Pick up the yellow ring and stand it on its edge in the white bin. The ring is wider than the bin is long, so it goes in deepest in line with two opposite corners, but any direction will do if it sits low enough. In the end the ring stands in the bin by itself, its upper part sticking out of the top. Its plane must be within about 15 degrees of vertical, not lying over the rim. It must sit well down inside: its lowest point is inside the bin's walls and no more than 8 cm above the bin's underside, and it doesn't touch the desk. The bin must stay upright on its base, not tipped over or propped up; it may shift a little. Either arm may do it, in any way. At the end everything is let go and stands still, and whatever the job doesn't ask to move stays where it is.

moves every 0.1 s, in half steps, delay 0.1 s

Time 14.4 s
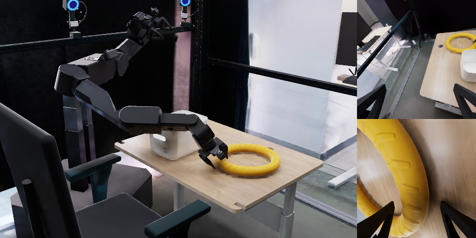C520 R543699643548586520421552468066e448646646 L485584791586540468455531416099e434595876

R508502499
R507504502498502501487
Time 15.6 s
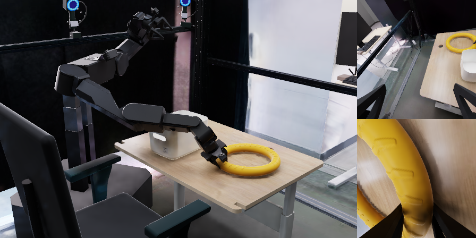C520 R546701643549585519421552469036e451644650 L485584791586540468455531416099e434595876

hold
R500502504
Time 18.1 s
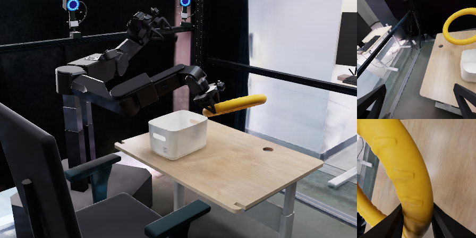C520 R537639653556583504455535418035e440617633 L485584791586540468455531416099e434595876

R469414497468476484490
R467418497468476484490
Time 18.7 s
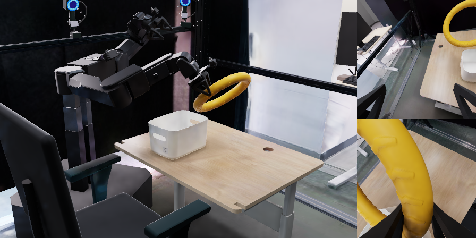C520 R530623658565576497484510402035e433606628 L485584791586540468455531416099e434595876

R462434501471478485490
R461438504471478485490
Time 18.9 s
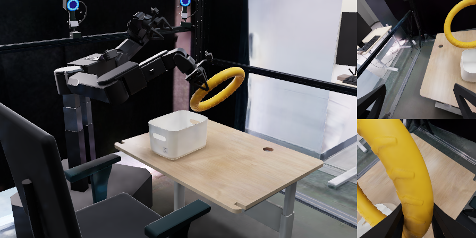C520 R528618660568573496494501400035e430603627 L485584791586540468455531416099e434595876

R460440502471476485490
R458444503471476485490
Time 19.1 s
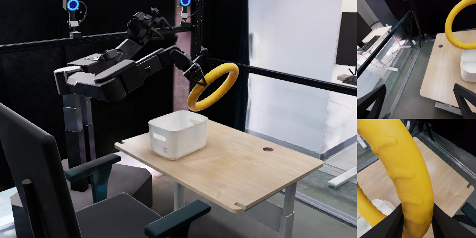C520 R525615663571570497504491400035e427601626 L485584791586540468455531416099e434595876

R460444500470480483490e448460481
R458448503470478483490e449460483
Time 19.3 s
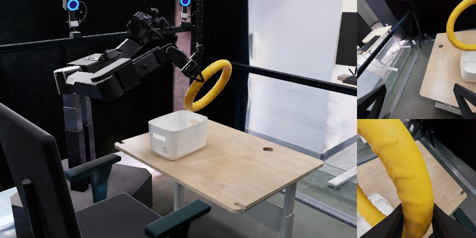C520 R522612664574567496512481403035e424598624 L485584791586540468455531416099e434595876

R457450505471478485490
R458456503473478484490
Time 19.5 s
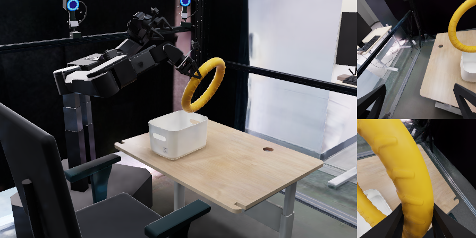C520 R519609667577564497520471407035e421596623 L485584791586540468455531416099e434595876

R459456504473478484490
R456460503471478485490
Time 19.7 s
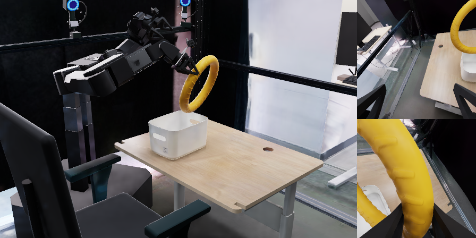C520 R516607669579561498528461412035e418594622 L485584791586540468455531416099e434595876

R457462505471478485490
R457466505473478484490
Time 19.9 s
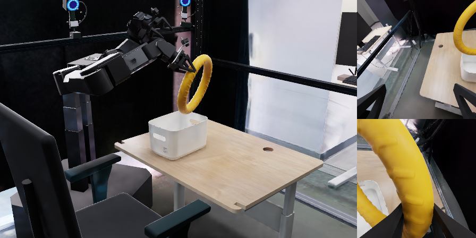C520 R513605671581558500535451420035e416593621 L485584791586540468455531416099e434595876

R457468505473478484490
R457472505473478484490
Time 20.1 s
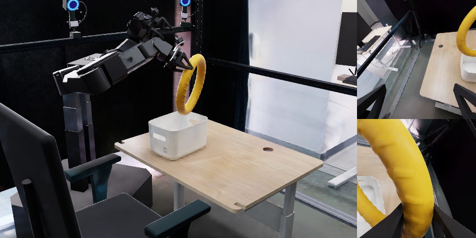C520 R510604674583555503540443429035e413592620 L485584791586540468455531416099e434595876

R458472507473478484490
R469478497483490489490
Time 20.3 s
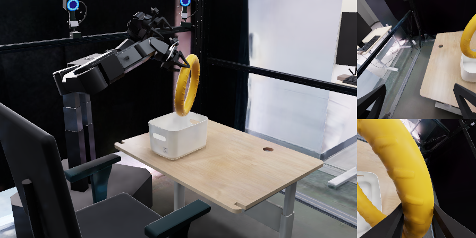C520 R507603676585552506544435439035e411592619 L485584791586540468455531416099e434595876

R473480495493496492490
R473482497493496492490
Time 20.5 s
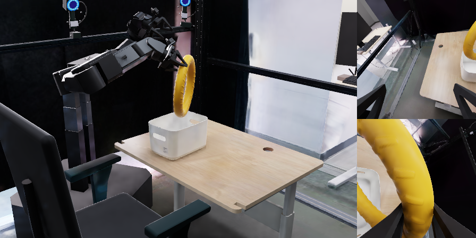C520 R505603677585552506545433441035e409591619 L485584791586540468455531416099e434595876

R469482497491496493490
R473480495493498492490
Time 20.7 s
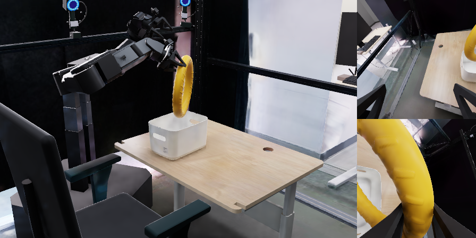C520 R503603679586551507546431444035e409591619 L485584791586540468455531416099e434595876

R476482494495498491490
R478484493495498491490
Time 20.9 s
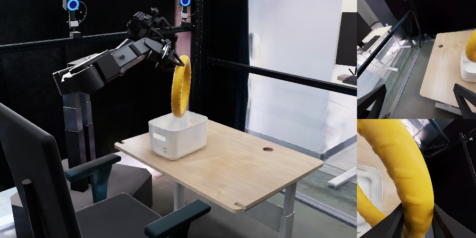C520 R502603680586550508546430446035e408591618 L485584791586540468455531416099e434595876

R478484491493498494490
R478482493493498494490
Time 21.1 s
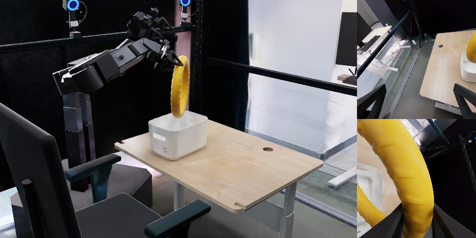C520 R501604680586550509547428448035e408591618 L485584791586540468455531416099e434595876

R481480490495500493490
R484480487498502494490
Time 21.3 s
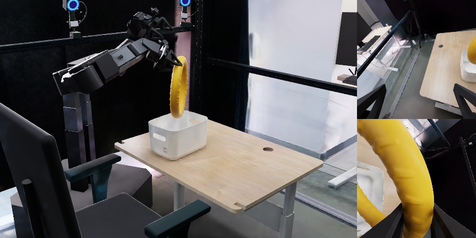C520 R500604681586550509547427450035e407591618 L485584791586540468455531416099e434595876

R489480483500504494490
R489480483500504494490
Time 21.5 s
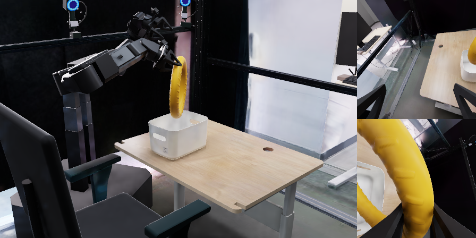C520 R499604681586550509547427450035e407591618 L485584791586540468455531416099e434595876

R489480483498504494490
R491482482498504494490
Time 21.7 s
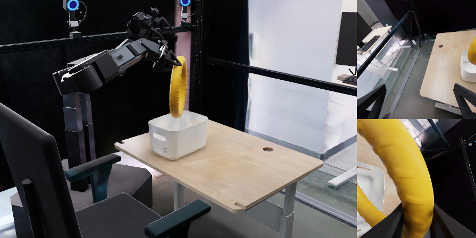C520 R499603681587549509547427450035e406591618 L485584791586540468455531416099e434595876

R495486487
R495494493
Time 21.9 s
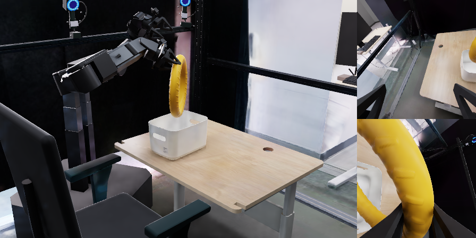C520 R499602679587548508545426450035e405591618 L485584791586540468455531416099e434595876

R497496497
hold
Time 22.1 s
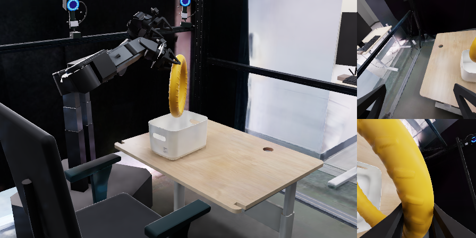C520 R498601679588548508545426450035e405591618 L485584791586540468455531416099e434595876

hold
hold
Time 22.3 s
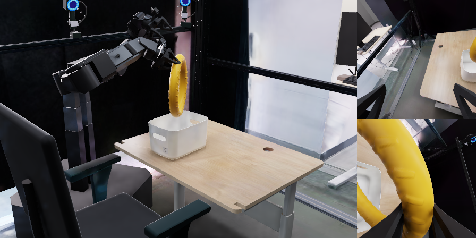C520 R498601679588548507544426450035e405591618 L485584791586540468455531416099e434595876

hold
R500526500
R499552498500502500490
R496582501502502506490
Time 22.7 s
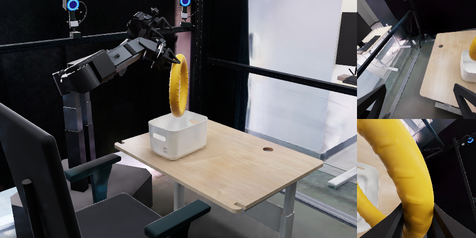C520 R498602678589545506541424449035e405592617 L485584791586540468455531416099e434595876

R497600503501502508490
R496588506502500506490
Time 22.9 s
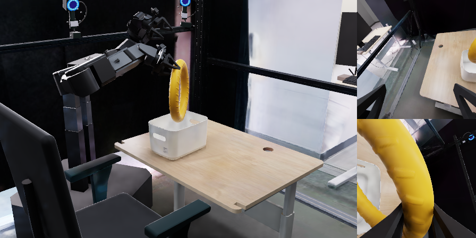C520 R498611678589546504541425449035e405595616 L485584791586540468455531416099e434595876

R496560506502500506490
R497548503
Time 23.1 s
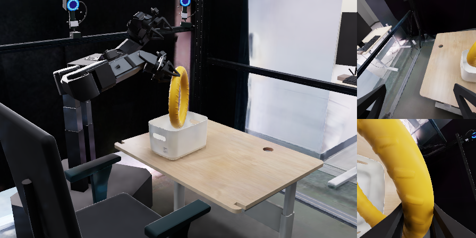C520 R498617678588547504542426448035e406597616 L485584791586540468455531416099e434595876

R501544502
R499548503
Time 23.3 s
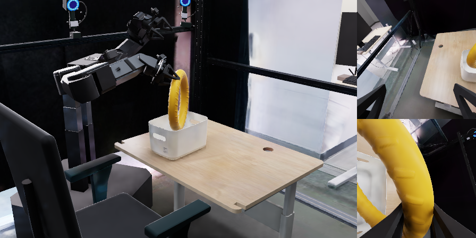C520 R498619678589546504541425449035e406599615 L485584791586540468455531416099e434595876

R499546503
R499536503
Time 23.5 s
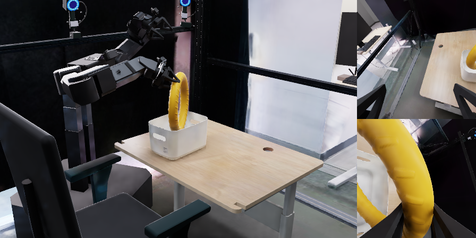C520 R498622678588547504542425449035e407600615 L485584791586540468455531416099e434595876

R499532503
R499530503
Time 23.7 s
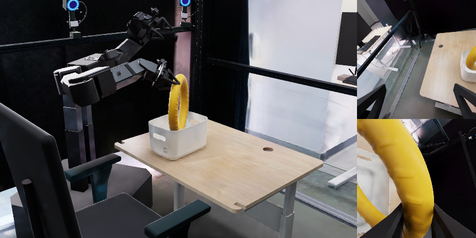C520 R498624678588547504542425449035e407601615 L485584791586540468455531416099e434595876

R499530503
R499530503
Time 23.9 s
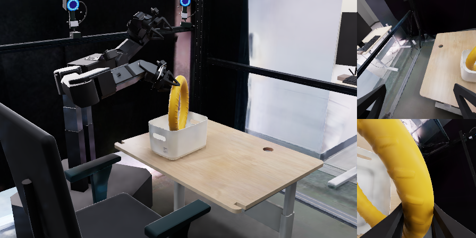C520 R498626679588547504542425449035e407602615 L485584791586540468455531416099e434595876

R501528502
R498524501
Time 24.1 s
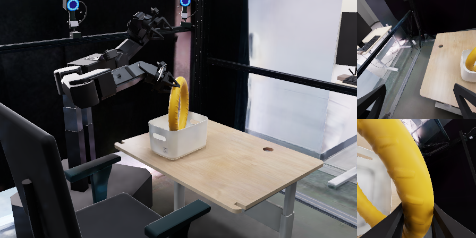C520 R498627679588547504542425449035e408602615 L485584791586540468455531416099e434595876

R498518501
R499512503
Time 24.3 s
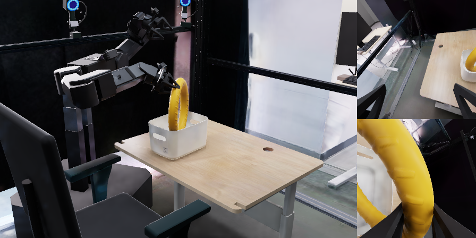C520 R498628678588547504542425449035e408603615 L485584791586540468455531416099e434595876

R501512502
R501512502
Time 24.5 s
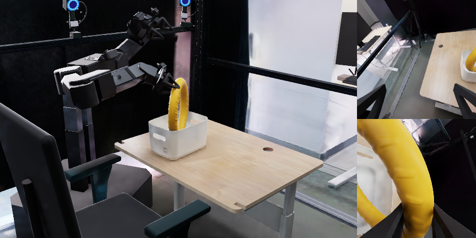C520 R498628678588547504542425448035e408603615 L485584791586540468455531416099e434595876

R501510502
R501506502
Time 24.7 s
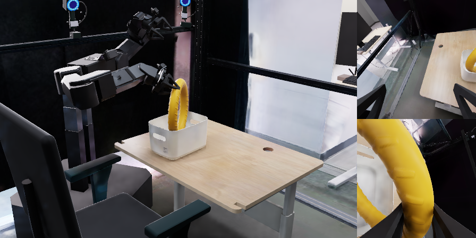C520 R498629678588548504543426448035e408603615 L485584791586540468455531416099e434595876

hold
hold
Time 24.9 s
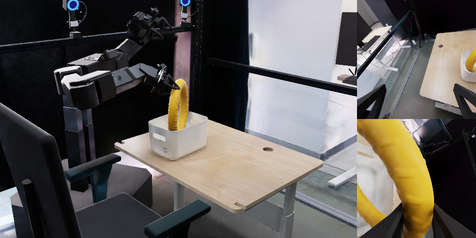C520 R498629678588548504543426448035e408604615 L485584791586540468455531416099e434595876

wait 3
R501506502
R501512502
R499516503
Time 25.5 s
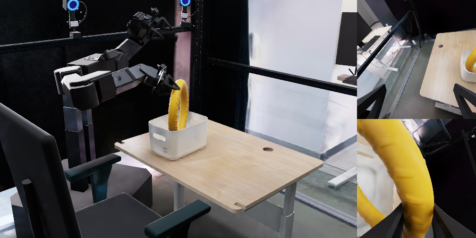C520 R498630678588547504542426448035e408604615 L485584791586540468455531416099e434595876

R498518505
R497518503
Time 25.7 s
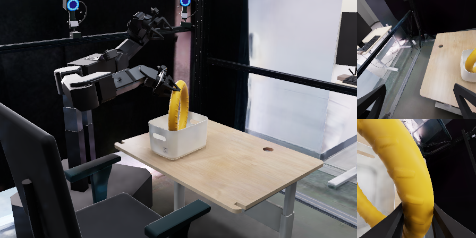C520 R498631678588547504542426448035e408605615 L485584791586540468455531416099e434595876

R497516503
R499516503
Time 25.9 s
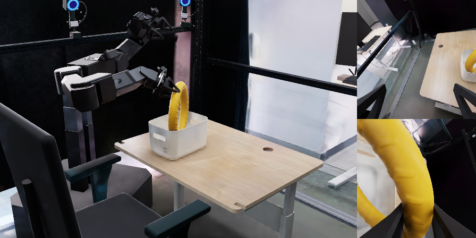C520 R498633679588547504542426448035e408605615 L485584791586540468455531416099e434595876

R499518503
R498520501
